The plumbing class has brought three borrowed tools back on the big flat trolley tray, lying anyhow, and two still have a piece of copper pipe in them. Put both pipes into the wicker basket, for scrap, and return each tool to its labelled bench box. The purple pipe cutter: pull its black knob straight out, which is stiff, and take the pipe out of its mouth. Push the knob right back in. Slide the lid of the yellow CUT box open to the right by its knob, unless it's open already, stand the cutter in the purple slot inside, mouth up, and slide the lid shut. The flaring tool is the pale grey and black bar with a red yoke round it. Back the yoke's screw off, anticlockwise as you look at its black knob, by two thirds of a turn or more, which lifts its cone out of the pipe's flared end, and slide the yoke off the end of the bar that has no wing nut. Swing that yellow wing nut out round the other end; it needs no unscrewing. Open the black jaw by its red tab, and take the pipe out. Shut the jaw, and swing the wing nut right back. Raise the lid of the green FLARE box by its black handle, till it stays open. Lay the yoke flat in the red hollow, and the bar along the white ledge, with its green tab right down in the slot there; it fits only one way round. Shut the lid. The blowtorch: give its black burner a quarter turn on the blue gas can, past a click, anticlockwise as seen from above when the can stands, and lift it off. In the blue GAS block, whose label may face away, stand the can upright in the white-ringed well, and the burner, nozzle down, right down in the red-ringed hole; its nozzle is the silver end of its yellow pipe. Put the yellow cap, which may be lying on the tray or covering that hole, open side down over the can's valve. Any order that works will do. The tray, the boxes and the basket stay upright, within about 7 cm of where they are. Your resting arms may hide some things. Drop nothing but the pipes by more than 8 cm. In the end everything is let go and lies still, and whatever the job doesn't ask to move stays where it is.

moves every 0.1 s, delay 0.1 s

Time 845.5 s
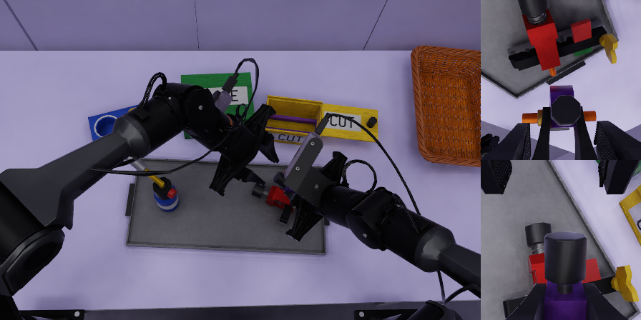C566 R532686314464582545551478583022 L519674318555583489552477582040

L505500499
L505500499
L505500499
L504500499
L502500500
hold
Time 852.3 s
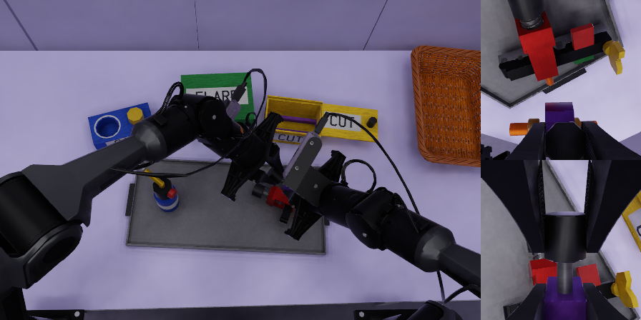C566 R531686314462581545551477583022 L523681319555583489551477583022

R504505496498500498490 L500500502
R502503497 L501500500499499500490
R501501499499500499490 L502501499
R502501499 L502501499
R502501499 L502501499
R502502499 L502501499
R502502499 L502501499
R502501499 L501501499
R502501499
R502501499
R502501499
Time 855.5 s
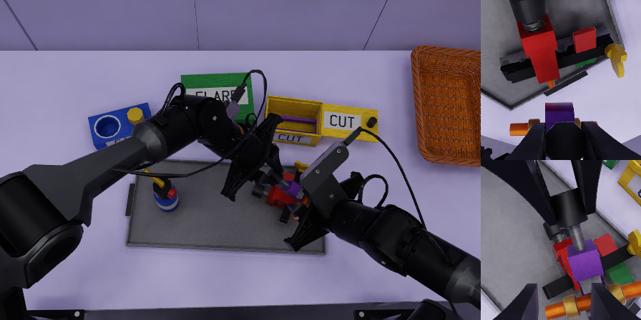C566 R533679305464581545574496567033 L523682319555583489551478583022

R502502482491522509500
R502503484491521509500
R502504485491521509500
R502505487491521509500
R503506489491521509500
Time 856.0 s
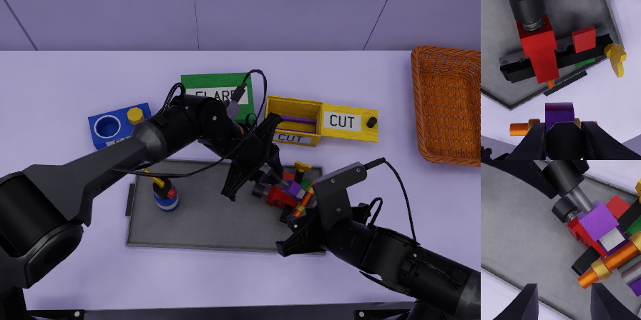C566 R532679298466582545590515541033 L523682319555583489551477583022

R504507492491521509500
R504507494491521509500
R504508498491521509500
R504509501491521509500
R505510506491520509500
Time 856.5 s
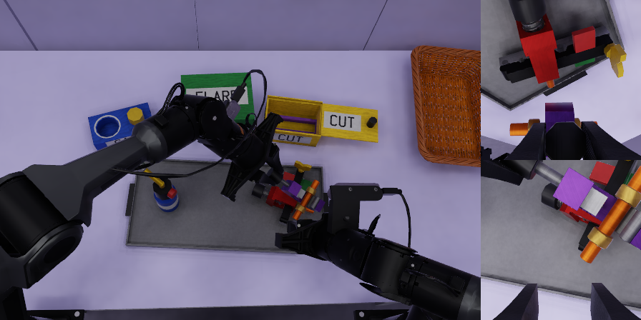C566 R533681295467583545594532509033 L523682319555583489551477583022

R504510509491519509500
R501508507493514507500
R500507506495510505500
R501507506496508504500
R502507508496508504500
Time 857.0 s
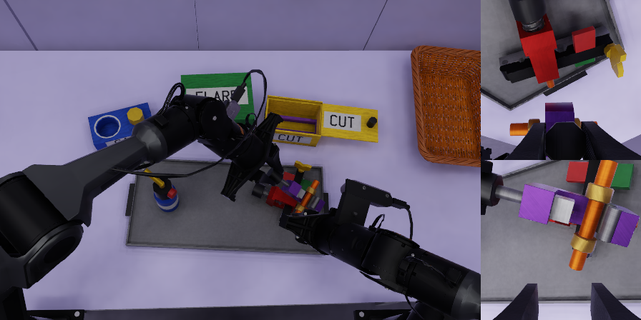C566 R535683298468584545590541486033 L523682319555583489551477583022

R501507508495508504500
R501506508496508504500
R500505506497505503500
R499503504498503502500
R498502502
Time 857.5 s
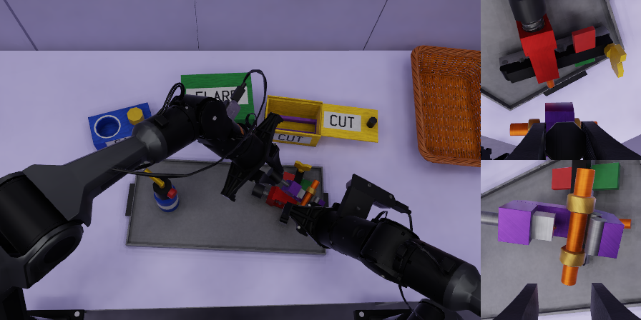C566 R536685300469585544586544475033 L523682319555583489551477583022

R498502502
R498501502
R498501502
R498500502
R498499502
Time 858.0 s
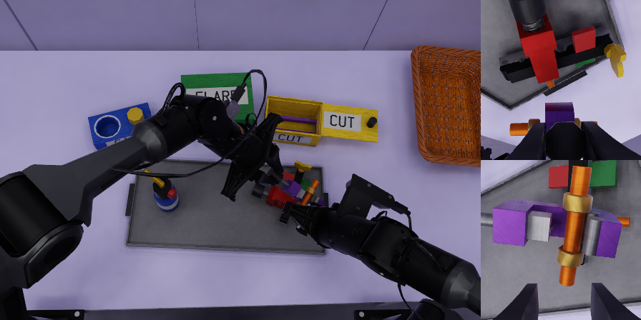C566 R536686300469585543586544474033 L523682319555583489551477583022

R499499502
hold
hold
hold
hold
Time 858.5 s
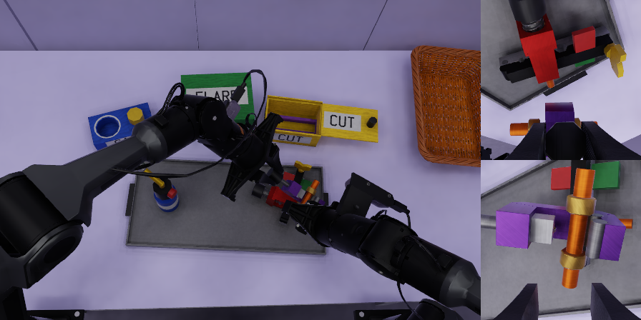C566 R536686301469585543586544474033 L523682319555583489551477583022

R498507502499502501495
R497512504498504502495
R496514505498505503500
R499511502499503502500
R501511501499503501500
R502511501499502500500
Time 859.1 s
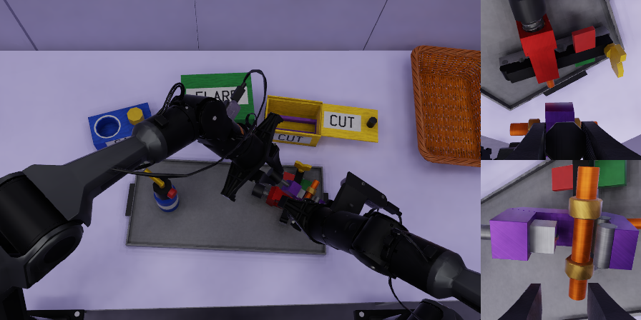C566 R534689302468584543582547469028 L523682319555583489551477583022

R501512501498503500500
R501512501498503500500
R501511500498503501500
R501511500
R502508499
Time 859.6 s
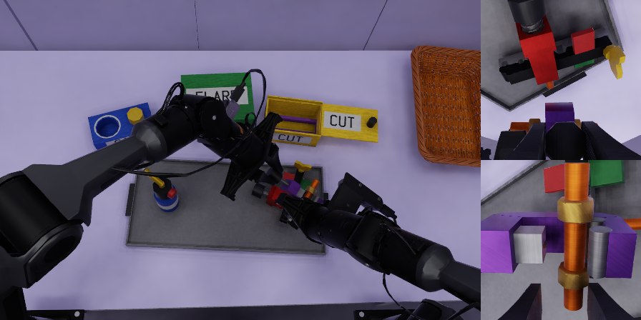C566 R533693304468585542580548464028 L523682319555583489550478583022

R502506499
R503504498
R503504497
R503503498
R504503497
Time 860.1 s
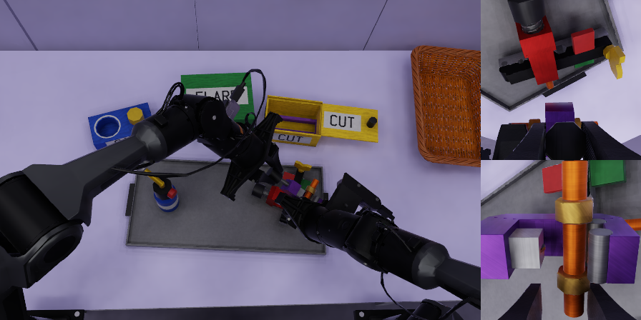C566 R533694304468585542580549464028 L523682319555583489550477583022

R503503498
R502502498
hold
hold
hold
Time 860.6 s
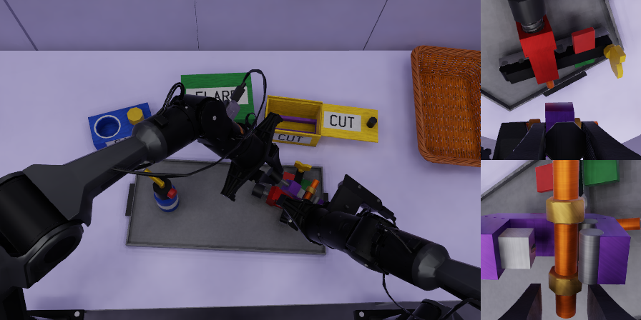C566 R534694304468585542580548464028 L523682319555583489550477583022

hold
R500500500500500500471
R500500500500500500471
R500500500500500500486
R500500500500500500489
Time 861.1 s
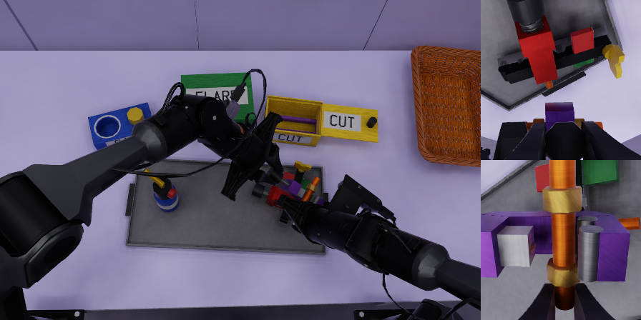C566 R534694303468585542580548464011 L523682319555583490550477583022

R500500500500500500489
R500500500500500500489
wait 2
R499496500
R497493500
R501484495
R505475491
R510466486502501502490
R513463482503501503490
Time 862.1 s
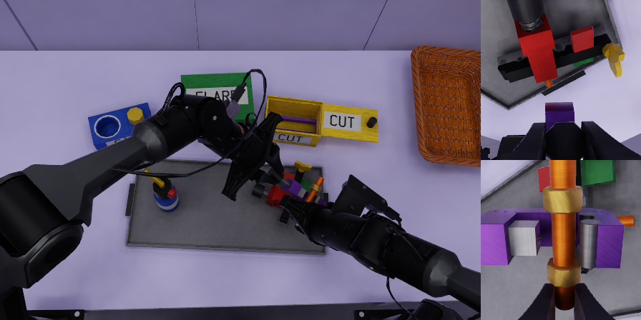C566 R535690302469585543580548464011 L523682319555583489550477584022

R519457489510501505490
R524453497515502508490
R532451506519505507490
R539453510521507504490
R546457516518511498490
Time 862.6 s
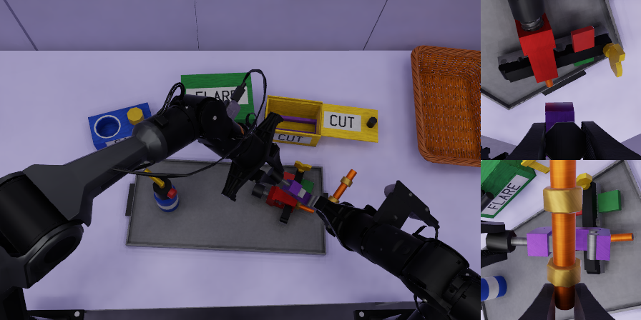C566 R544671300464572559573561471011 L523682319555583489550478584022

R551461520515514493490
R547469522509514491490
R541476522504513490490
R536481520501511490490
R535488521497510490490
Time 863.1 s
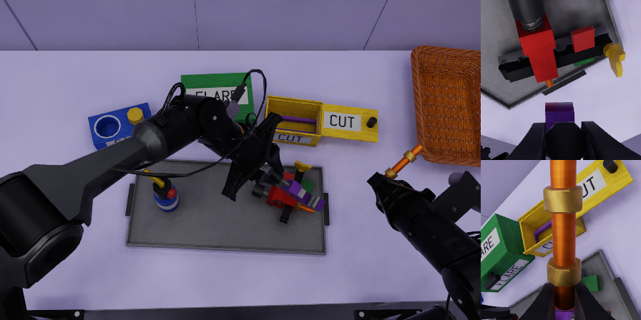C566 R564659309484563576573559466011 L523682319555583489550478584022

R536492523494509490490
R534494523492508490490
R533498524491507491490
R534502525490506492490
R536504525489505492490
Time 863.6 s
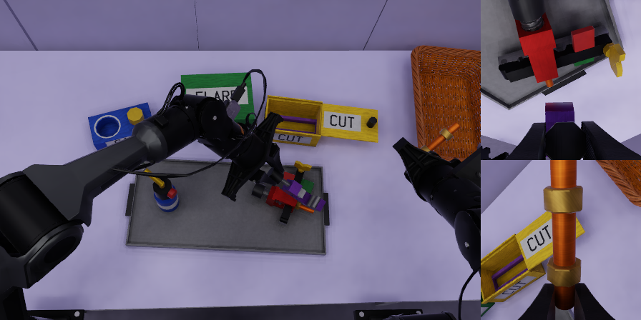C566 R579658318504572570575544450011 L523682319555583489550478584022

R524502518492503495490
R523505518491501496490
R525508521490501497490
R530511525489501496490
R522508519492500497490
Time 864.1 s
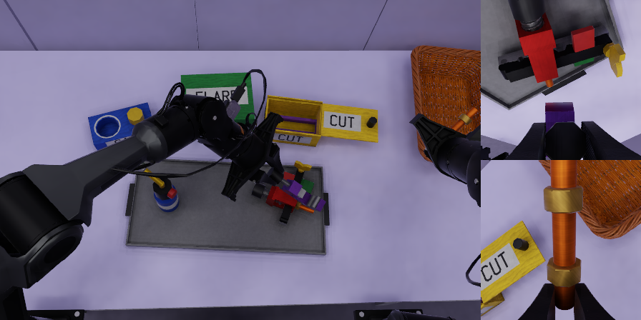C566 R591663327514581557575529441011 L523682319555583489550478584022

R521510518492499498490
R523513520490498498490
R527517524489498498490
R520512518492498499490
R519515517492497500490
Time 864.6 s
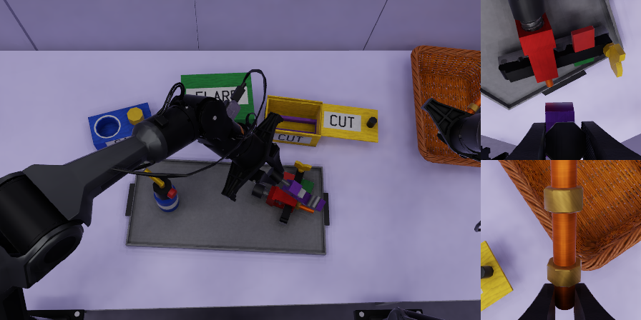C566 R602670335517588544577516438011 L523682319555583489550478584022

R520518519492496501490
R523522522491495501490
R517516517493496501490
R516518516493495501490
R517521518493494501490
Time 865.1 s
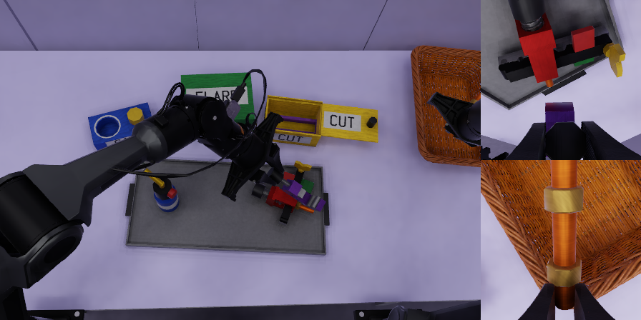C566 R610679342515593533581508441011 L523682319555583489550478584022

R519526520492493502490
R514520515494495502490
R512522514494495502490
R512525515494494503490
R513528516494492503490
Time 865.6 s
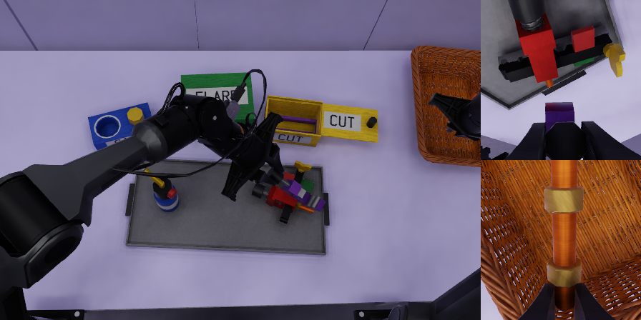C566 R617691349512596524585503448011 L523682319555583489550478584022

R510522512495494503490
R507519510496494503490
R506516509497495502490
R505515508497495502490
R504512507498496502490
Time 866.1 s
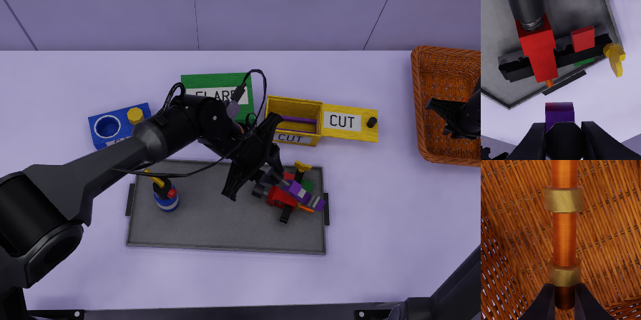C566 R621702353507598517590501456012 L523682319555583489550478584022

R503509506498497503490
R502506505499498502490
R501504505499498502490
R501504504
R501504505499498502490
